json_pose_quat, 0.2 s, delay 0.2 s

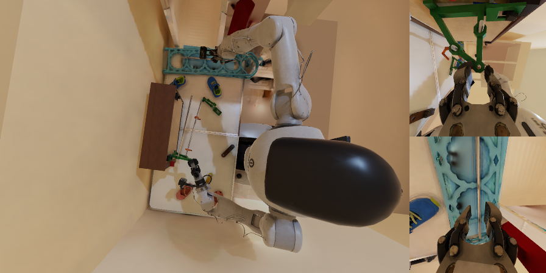R 342 -651 107, 40 -23 -89, 2 -97 26, 29. L 386 59 243, 49 -87 -3, 8 1 100, 25. Camera 323 -55 1189, 1 -4 -100, -99 -12 0
{"right": {"position": [0.342, -0.651, 0.107], "rotation": [0.126, 0.971, 0.037, 0.200], "gripper": 0.029}, "left": {"position": [0.386, 0.059, 0.243], "rotation": [0.680, 0.688, 0.206, 0.150], "gripper": 0.025}}

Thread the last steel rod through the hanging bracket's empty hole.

{"right": {"position": [0.339, -0.663, 0.099], "rotation": [0.131, 0.967, 0.046, 0.214], "gripper": 0.030}, "left": {"gripper": 0.012}}
